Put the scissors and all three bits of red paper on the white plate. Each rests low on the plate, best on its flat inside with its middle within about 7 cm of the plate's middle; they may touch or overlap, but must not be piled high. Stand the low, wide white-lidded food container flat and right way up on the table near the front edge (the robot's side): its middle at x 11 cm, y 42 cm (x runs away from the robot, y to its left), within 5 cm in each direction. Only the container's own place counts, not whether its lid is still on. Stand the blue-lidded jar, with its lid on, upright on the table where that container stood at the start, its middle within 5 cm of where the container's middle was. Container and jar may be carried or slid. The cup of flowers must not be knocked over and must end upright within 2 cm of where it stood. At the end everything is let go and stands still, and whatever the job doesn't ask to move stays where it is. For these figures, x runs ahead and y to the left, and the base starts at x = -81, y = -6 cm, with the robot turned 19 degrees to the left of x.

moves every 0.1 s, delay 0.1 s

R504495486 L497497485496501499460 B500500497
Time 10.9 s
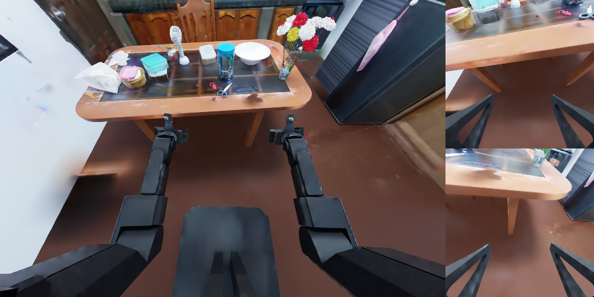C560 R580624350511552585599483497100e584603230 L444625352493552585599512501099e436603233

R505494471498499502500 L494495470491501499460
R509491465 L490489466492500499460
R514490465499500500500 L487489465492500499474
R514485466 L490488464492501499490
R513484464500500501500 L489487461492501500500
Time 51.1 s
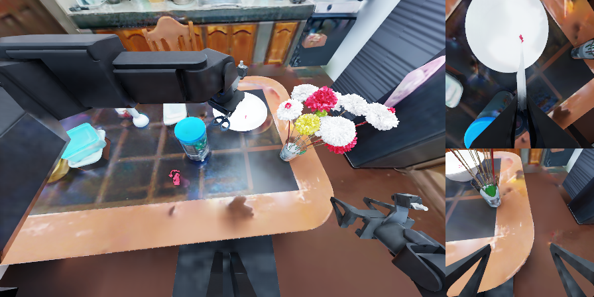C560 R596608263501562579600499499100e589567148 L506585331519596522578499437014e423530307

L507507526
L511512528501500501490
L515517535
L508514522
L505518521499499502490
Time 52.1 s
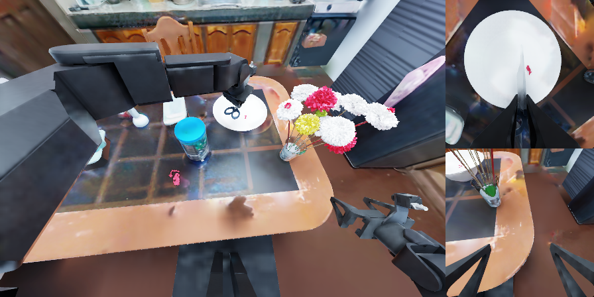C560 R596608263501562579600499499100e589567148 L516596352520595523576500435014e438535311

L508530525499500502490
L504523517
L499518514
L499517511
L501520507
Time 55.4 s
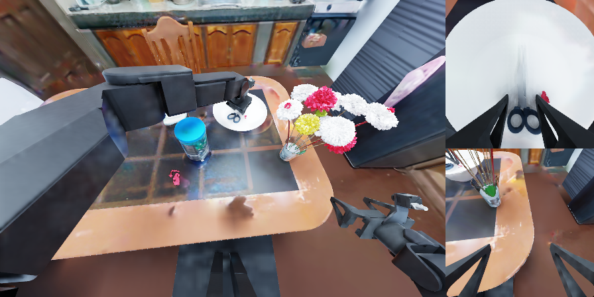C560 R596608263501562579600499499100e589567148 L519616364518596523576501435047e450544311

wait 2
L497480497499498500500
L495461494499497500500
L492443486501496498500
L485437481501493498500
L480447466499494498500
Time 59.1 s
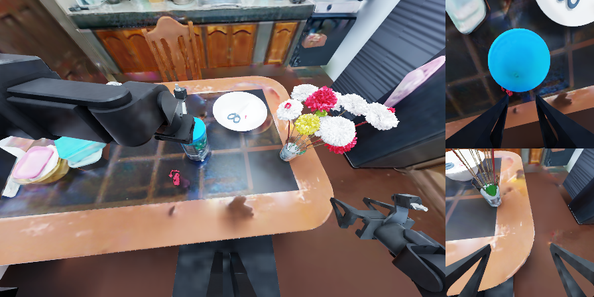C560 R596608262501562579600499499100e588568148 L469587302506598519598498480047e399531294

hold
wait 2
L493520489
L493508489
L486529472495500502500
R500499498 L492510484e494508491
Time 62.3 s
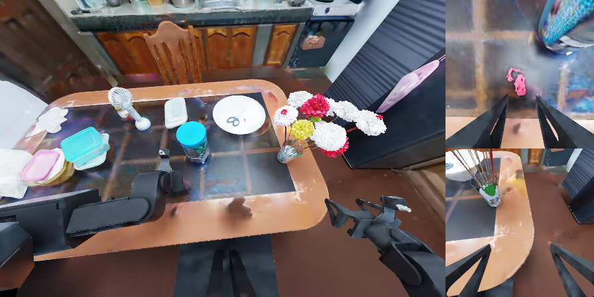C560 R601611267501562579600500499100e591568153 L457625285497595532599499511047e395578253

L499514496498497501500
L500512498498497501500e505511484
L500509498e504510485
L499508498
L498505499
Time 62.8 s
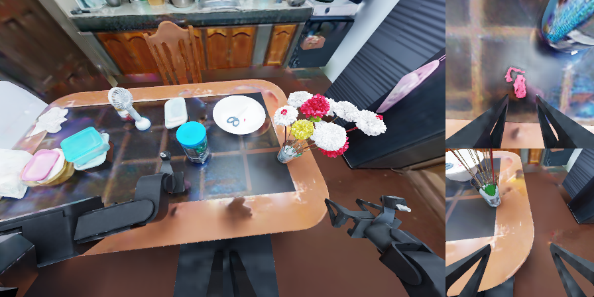C560 R601611267501562579600500499100e591568153 L457628285496595532599500513047e396581249

L499504499
L499505499
L499504499
L500504498
L501502498
L500502498
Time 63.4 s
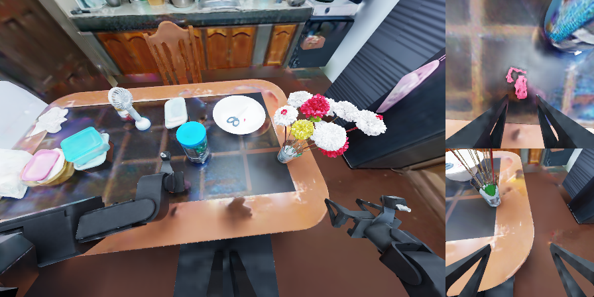C560 R601611267501562579600500499100e591568153 L457629285495595531599500514047e396582248

hold
hold
hold
hold
L500503502501500500496
L500507503
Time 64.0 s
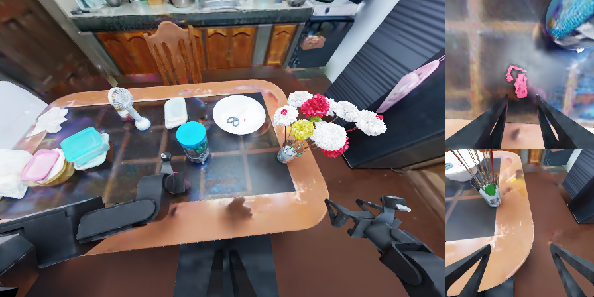C560 R601611267501562579600500499100e591568153 L457629285495595531599500514046e396582247

L500509501
L500508501
L500507502e503506487
L500507502e504507485
L500507502
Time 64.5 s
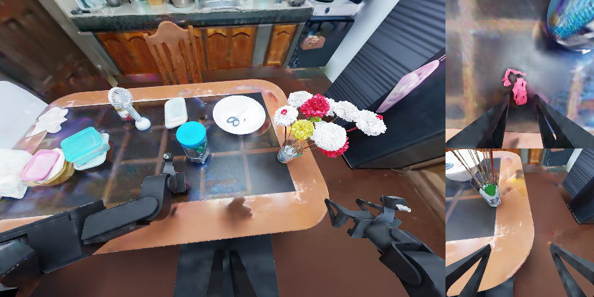C560 R601611267501562579600500499100e591568153 L457634285496595530599500514044e397584244

L498503503
L498501503
L498501503
L498501503
L498500503
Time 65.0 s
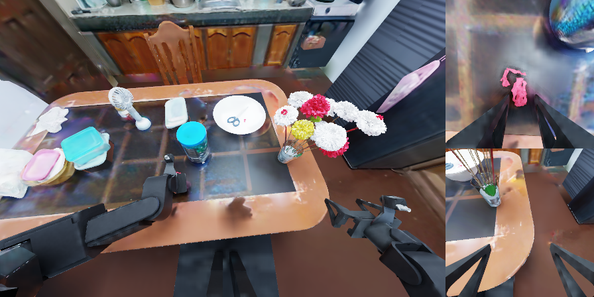C560 R601611267501562579600500499100e591568153 L458634286496595530599500514044e398586241

L498500503
L498500503
L498500503
L498500503
L498500503500500501460
L498499503500500501460
L498496501500501500469
L500495500500501500488e501501499
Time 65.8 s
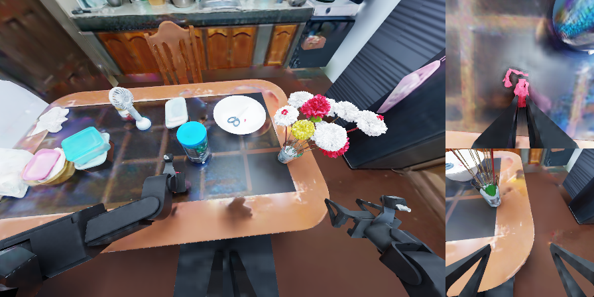C560 R601611267501562579600500499100e591568153 L457634286495595530599500515012e398586241

L499495501501501500488e501501499
L499496501502500500488
L499497498
L500497498
L500497498
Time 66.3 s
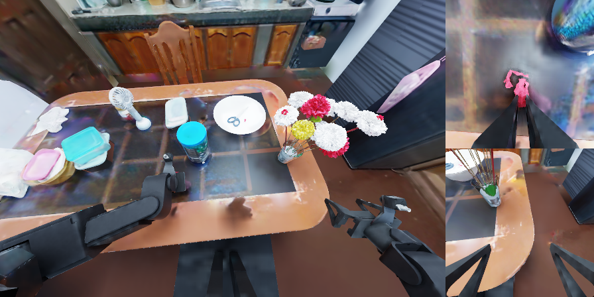C560 R601611267501562579600500499100e591568153 L457634286495595530599500514012e397585241

L500498499
L500498499
L500498500
L500497500
L500498500
L500498500
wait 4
L500484499500504500490
L501469498500508500490
L501459504502514500490
L505459508503519499490
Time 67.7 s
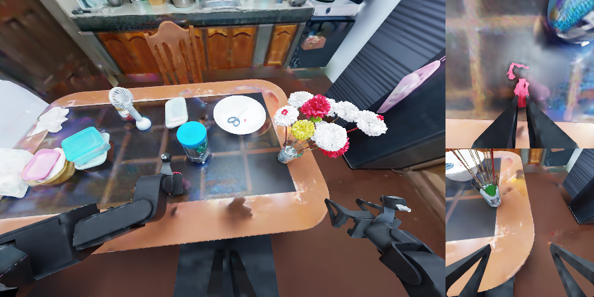C560 R601611267501562579600500499100e591568153 L456625284498596528600501505012e393580244

L504459507503520499490
L504458505501519499490
L506452510502519499490
L508448514503519499490e487461531
L511444521504518499490e492460538
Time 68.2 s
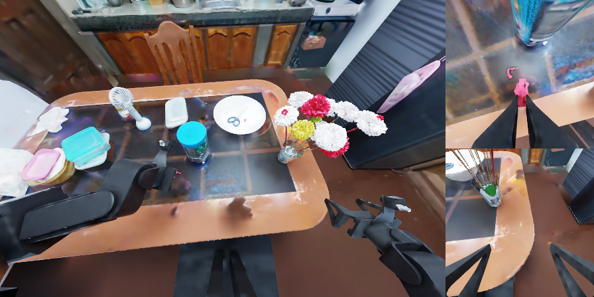C560 R601611267501562579600500499100e591568153 L459606286509596526596499471012e386565254

L512442525504519500490
L520448531503516499490
L521451540505513500490e509451553
L522466541505510501490
L522481540503506500490
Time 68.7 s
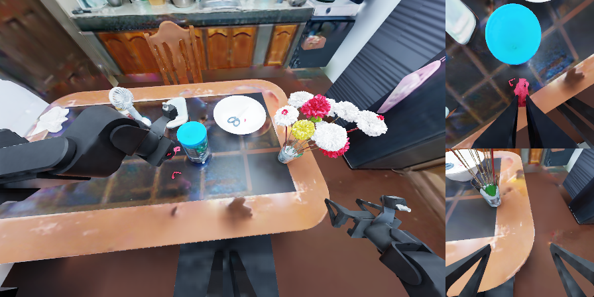C560 R601611267501562579600500499100e591568153 L467582299517595526584500446012e386546272

L521491537500504500490
L512490530e511480523
L513493530502501500490e512478523
L515498531500503502490
L520500539500502501490
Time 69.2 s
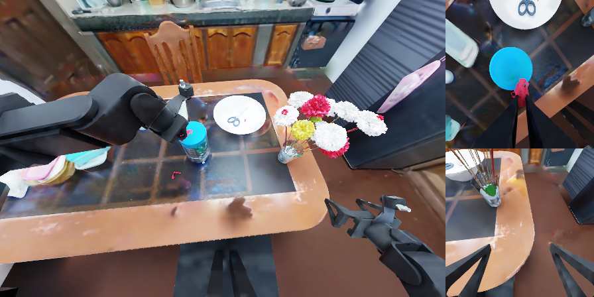C560 R601611267501562579600500499100e591568153 L474580308519595524580499440012e392540283

L515499529
L513500529501500501490e515482520
L517503532500501501490e518479523
L519504541502501502490
L515504528
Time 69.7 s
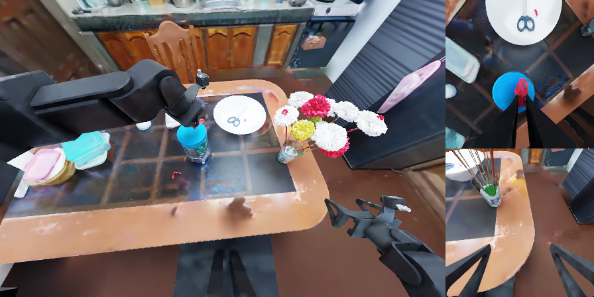C560 R601611267501562579600500499100e591568153 L484581323520595524577499436012e400536292

L512507526499499501490e517487517
L515509530500501501490e520484519
L517509540502500503490
L513506528
L512508526
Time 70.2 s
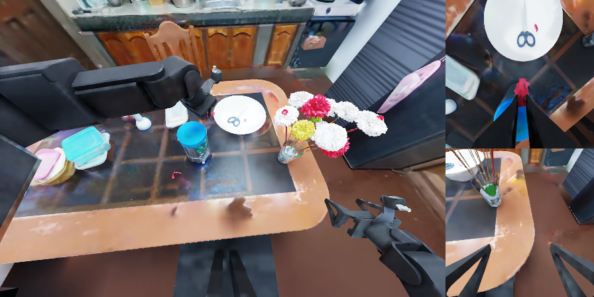C560 R601611267501562579600500499100e591568153 L490585333520595523576499435012e408534299

L515510529
L519514536500499501490e529495518
L514510525e522492514
L509509527501499503490
L514509531
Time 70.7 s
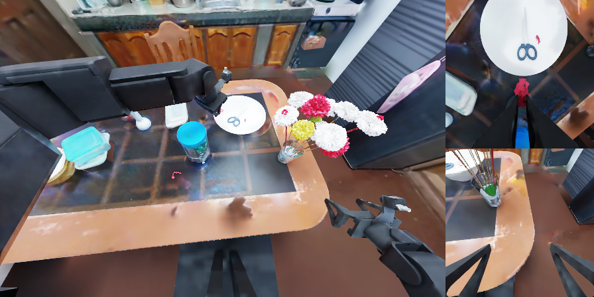C560 R601611267501562579600500499100e591568153 L498591343521595522575499434012e417535305

L518515536
L513510525
L509513524
L513516527
L516521533
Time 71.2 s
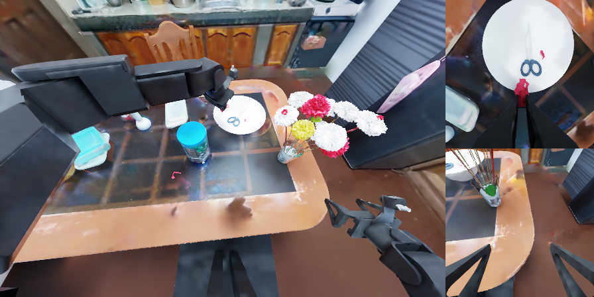C560 R601611267501562579600500499100e591568153 L505596357521595524575500434012e427536309

L512517521
L508521519498498502490
L510524522
L512527527499497501490
L511521518
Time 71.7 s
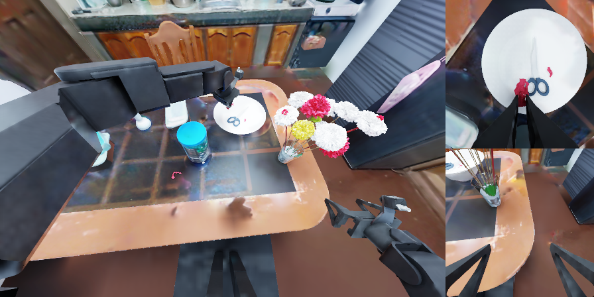C560 R601611267501562579600500499100e591568153 L512604368521595524575500433012e439539312

L504521512498497502490
L500521510
L502521508e515512499
L503519505e513512499
L504514505
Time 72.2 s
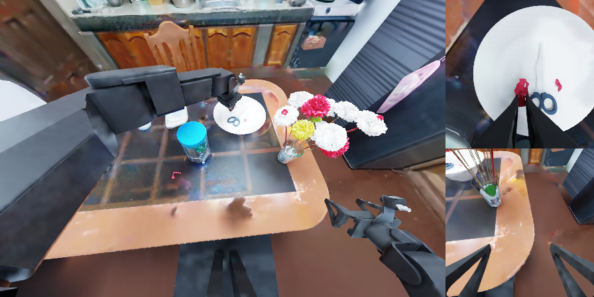C560 R601611267501562579600500499100e591568153 L514613371520596522575499434012e447542313

L502508507
L502505508
L503507506
L503508505
L503509504
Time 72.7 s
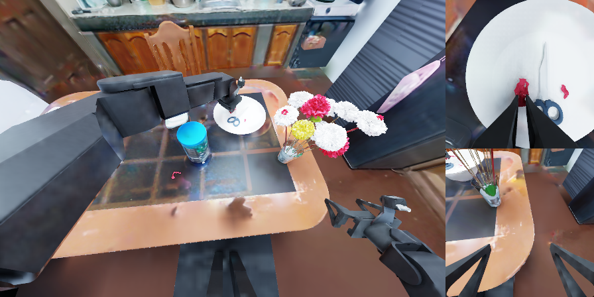C560 R601611267501562579600500499100e591568153 L515617373520596522576499435012e450545313

L502506504
L500503503
L501502502
L501501502
L501501502
L501501502
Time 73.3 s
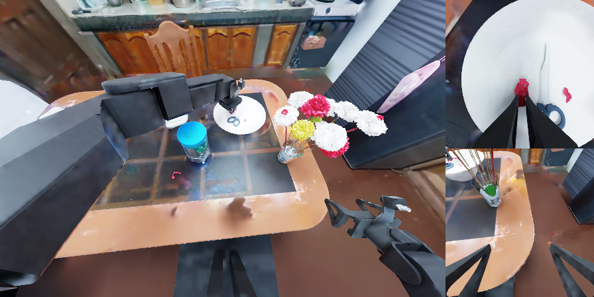C560 R601611267501562579600500499100e591568153 L515618373520596522576499435012e451545313

hold
hold
hold
hold
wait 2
L500500500500501500531
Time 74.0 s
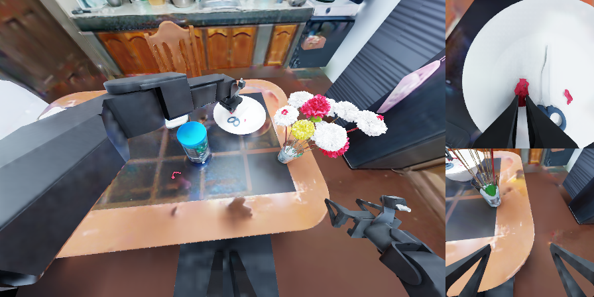C560 R601611267501562579600500499100e591568153 L515618374519596522576500435012e452545313

L500500500500501500531
L499500500500500500525
L499499500500500500506
hold
hold
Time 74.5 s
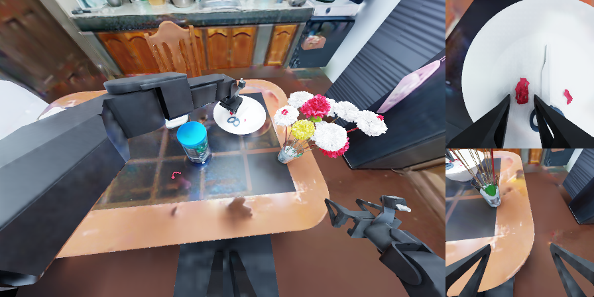C560 R601611267501562579600500499100e591568153 L515618374520596522576499435041e449545313

hold
L497482495
L493464490501500500500
L486453478503503498500
L479446472504503496500
L475450464504504496500
L477456458503505496500e445492482
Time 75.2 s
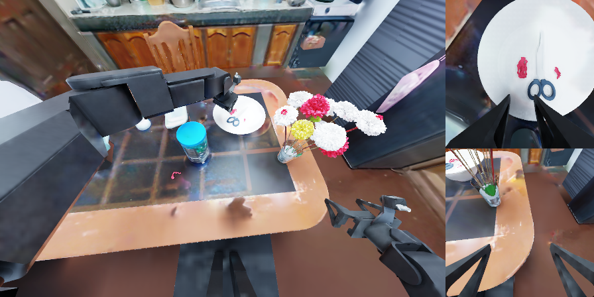C560 R601611267501562579600500499100e591568153 L505605363519595523577500436041e434541310

L483461462503505497500e456493483
L487466468503504496500
L486475469502504498500
L490480481502502498500
L488480482502502498500
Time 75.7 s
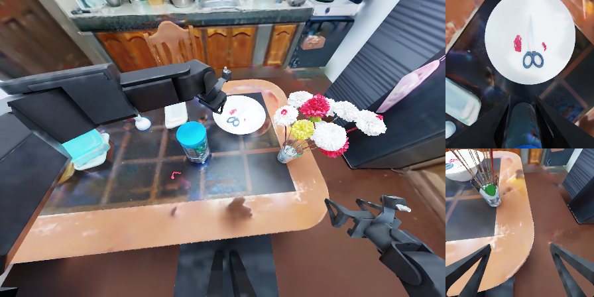C560 R601611267501562579600500499100e591568153 L496593348522594525574500433041e416538303

L485478478502502498500
L479474472502502498500
L485481481
L488482480502502498500
L485481476e478484486
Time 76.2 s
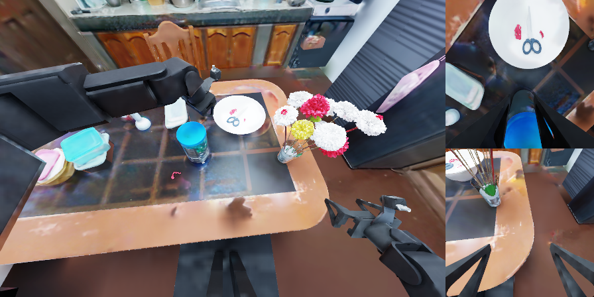C560 R601611267501562579600500499100e591568153 L489587339523594526574500432041e405536297

L479478470502502499500e472481480
L484482481
L487486478502503499500
L483488474
L475488467
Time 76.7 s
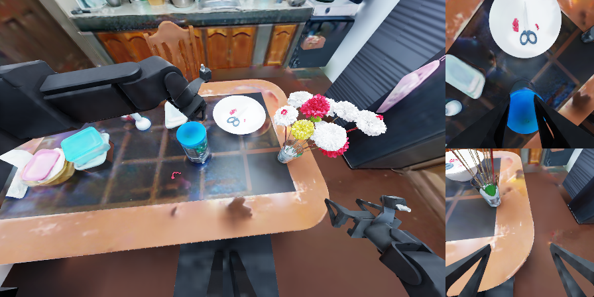C560 R601611267501562579600500499100e591568153 L481582328525593527572501431041e396532290

L483491477
L487496475501502498500
L484500472501502498500
L475503464
L484500476
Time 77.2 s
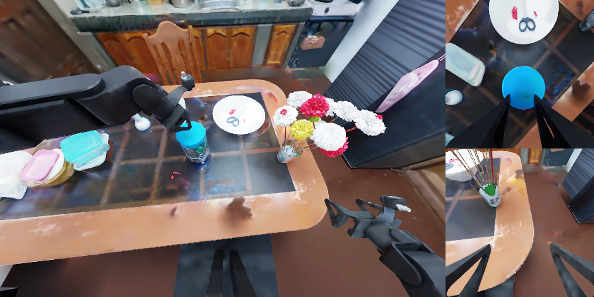C560 R601611267501562579600500499100e591568153 L470582317526592528573501432041e386530278

L488506478500502499500
L486513476501503498500
L476520468
L482514477
L489516480499501500500
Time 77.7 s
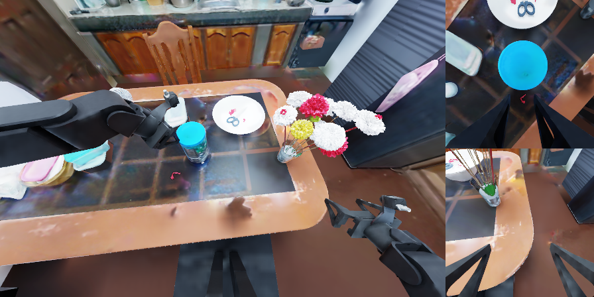C560 R601611267501562579600500499100e591568153 L461588308527592529572501431041e379529266

L490521481
L483531472498501500500
L486520480
L490521483
L492525486500502499500
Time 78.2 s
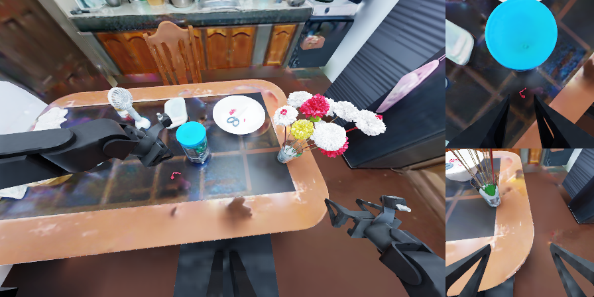C560 R601611267501562579600500499100e591568153 L458597302530590532570502429041e376530259

L486536480
L484526489498498502500
L487526492
L491530494501500500500
L488538489
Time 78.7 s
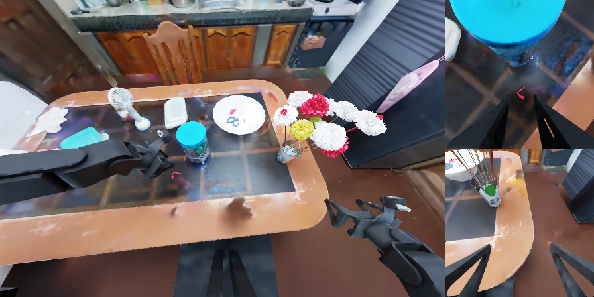C560 R601611267501562579600500499100e591568153 L455610296533589532569501427041e375533256

L489528492e500511495
L493522497e501511497
L498518501
L499517504
L498515501
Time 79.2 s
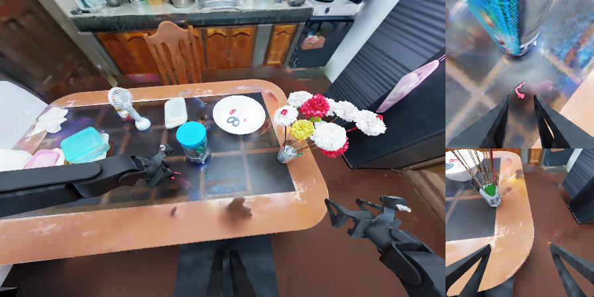C560 R601611267501562579600500499100e591568153 L452622294531590531569501428041e376538256

L498513500
L499512498500500500500
L499511498
L499511497
L498510499
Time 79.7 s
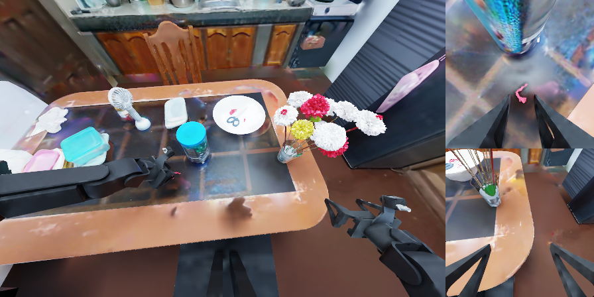C560 R601611267501562579600500499100e591568153 L452626294531589532569501428041e377541257

L500510498
L499507498
L500504498
L499502499
L499502499
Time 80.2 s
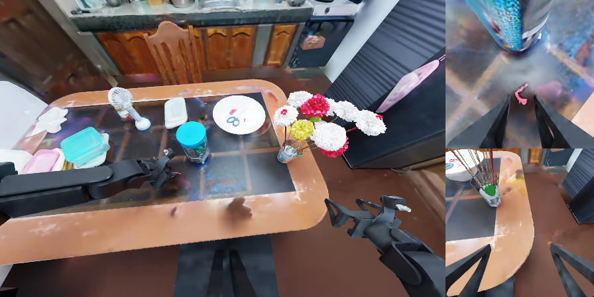C560 R601611267501562579600500499100e591568153 L452628294531590532569501428041e377542257

L499502499
L499502499
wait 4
L501504500
L502508500
L502509499
